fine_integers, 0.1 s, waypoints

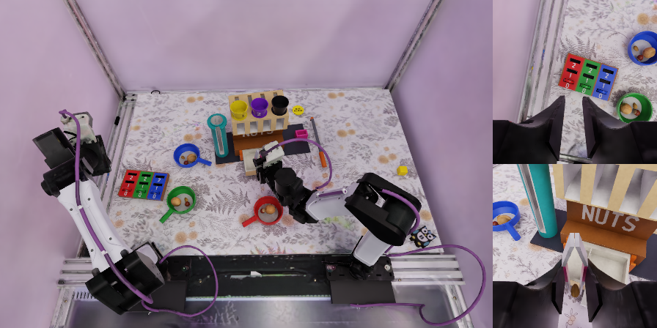R 319 -8 145, 89 44 -11, 45 -89 3, 23. L 248 435 261, 75 15 -65, 19 -98 0, 21. Camera -180 15 967, 50 2 -86, 0 -100 -2
31902,-777,14463,-20793,-5197,-18810,2258,24763,43461,26072,-27642,-2613,-12830,2057

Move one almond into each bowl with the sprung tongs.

25900,-3774,15463,-17983,-8924,-16356,1118,24822,43511,26098,-27576,-2562,-12904,2128
